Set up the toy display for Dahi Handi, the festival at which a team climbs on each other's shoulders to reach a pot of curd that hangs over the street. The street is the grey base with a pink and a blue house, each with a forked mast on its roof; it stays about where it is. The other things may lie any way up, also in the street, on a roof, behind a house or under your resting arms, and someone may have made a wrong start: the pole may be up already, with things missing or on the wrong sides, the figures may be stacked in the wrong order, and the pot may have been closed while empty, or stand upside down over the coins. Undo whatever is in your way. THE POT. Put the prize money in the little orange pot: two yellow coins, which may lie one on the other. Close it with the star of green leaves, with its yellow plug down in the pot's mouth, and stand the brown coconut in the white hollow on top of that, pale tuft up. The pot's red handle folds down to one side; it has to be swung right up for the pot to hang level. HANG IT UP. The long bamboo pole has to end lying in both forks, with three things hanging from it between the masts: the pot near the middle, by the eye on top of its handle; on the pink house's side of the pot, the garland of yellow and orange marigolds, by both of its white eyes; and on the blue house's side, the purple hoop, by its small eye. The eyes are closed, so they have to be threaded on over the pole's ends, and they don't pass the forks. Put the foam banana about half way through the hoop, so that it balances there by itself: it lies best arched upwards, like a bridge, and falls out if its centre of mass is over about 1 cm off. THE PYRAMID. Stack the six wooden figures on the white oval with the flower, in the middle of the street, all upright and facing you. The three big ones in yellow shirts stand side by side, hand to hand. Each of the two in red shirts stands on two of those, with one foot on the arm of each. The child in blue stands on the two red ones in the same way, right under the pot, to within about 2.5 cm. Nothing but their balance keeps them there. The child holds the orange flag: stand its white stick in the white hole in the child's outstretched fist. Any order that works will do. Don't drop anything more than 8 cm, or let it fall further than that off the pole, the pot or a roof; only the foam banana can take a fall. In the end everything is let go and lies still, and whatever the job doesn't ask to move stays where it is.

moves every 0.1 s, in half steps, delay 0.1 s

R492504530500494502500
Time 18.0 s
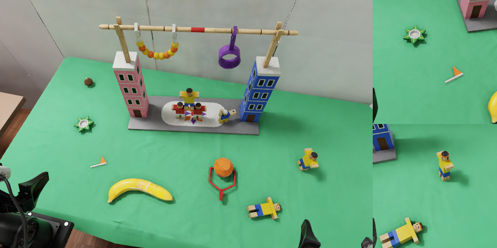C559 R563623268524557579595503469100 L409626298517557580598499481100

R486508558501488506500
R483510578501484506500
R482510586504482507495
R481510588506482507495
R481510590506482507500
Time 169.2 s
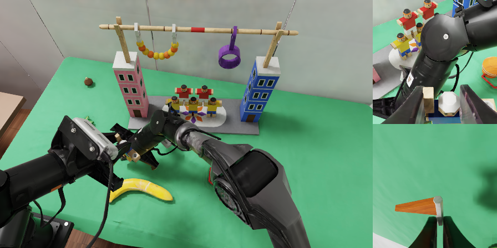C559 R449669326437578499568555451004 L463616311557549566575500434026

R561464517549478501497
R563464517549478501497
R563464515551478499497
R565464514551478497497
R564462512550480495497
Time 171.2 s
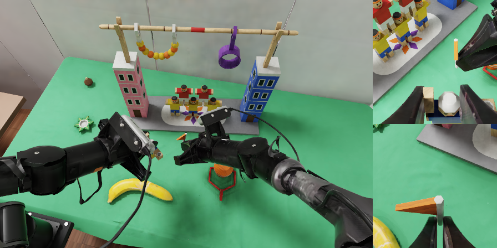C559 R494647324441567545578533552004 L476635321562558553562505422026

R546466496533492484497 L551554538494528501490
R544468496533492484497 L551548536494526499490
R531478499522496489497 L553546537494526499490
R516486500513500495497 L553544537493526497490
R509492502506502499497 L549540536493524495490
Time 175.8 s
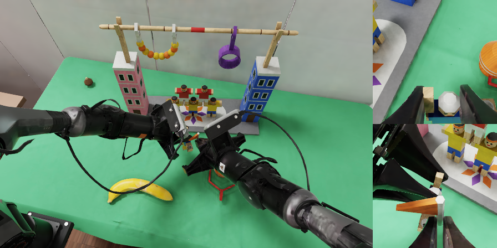C559 R502643325457562565586505551004 L497656336576560523531497405026

R474520504490482512497
R476514503489482513497
R479506507487482513497
R482506504490486510497
R484512500493492506497
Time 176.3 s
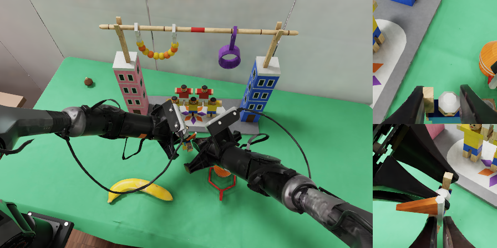C559 R499646325446563556579515559004 L497656336576560523531497405026

R486516501497494503497
R488518503
R488518501
R490512500
R492510500
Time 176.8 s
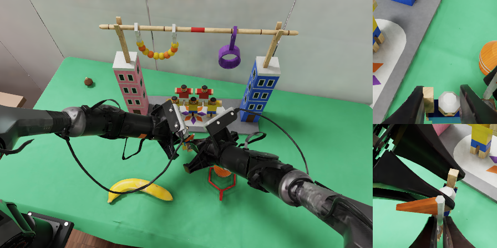C559 R498649326445563555579516560004 L497656336576560523531497405026

R493508497
R493508497
R493508497
R493508495
R495506497
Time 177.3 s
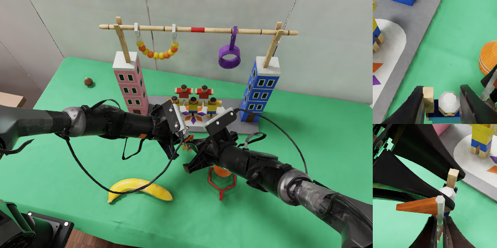C559 R498649326445563554578517560004 L497656336576560523531497405026

R498502498
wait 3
R500506498
R498512498498500502497
R497514497
R495514497
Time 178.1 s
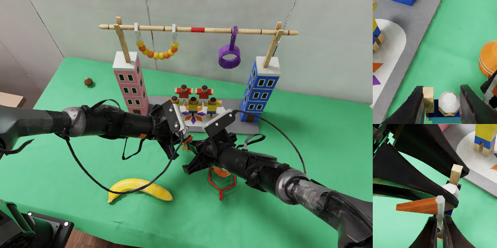C559 R497651325444563553578518560004 L497656336576560523531497405026

R498512498
R498514498
R497516497 L502496502
R499518496 L502496502
R499518494 L502494502
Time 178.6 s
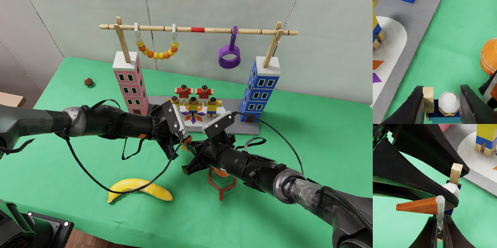C559 R497652326443561555578519560004 L496657336576561523532497405026

R501516494 L502494502
R501514494 L504492499
R500514492 L504494499
R500514492 L504494499
R500514492 L504494499
R501514494 L504494499
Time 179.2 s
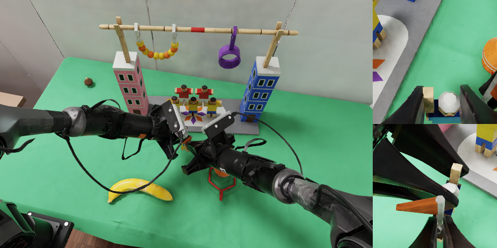C559 R497652326443561555578519560004 L496657336575561524532498405026

R501514494 L504494499
R503512493 L504494499
R503510495 L504494501
R503510495 L504492501
R503510495 L504494501
R505514493496502501497 L504494501
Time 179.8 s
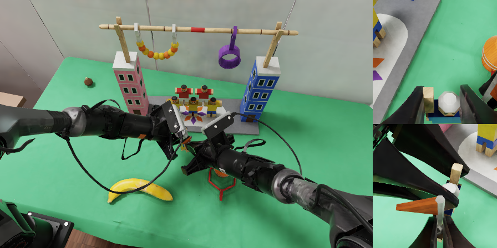C559 R496653326443561555578519560004 L496658336575562523532498405026

R504518491492502502497 L504494501
R504520491494500501497 L502494502
R502524491 L502492502
R502522491 L502492502
R504520491 L504490501
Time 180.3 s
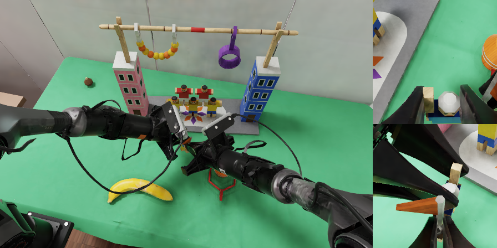C559 R496653326442560555578521560004 L496658336575562523532498405026

R504518491 L504490501
R504518491495500497497 L504490501
R504518491495500497497 L504490501
R504518491495500497497 L504490501
R504518491495500497497 L504492501
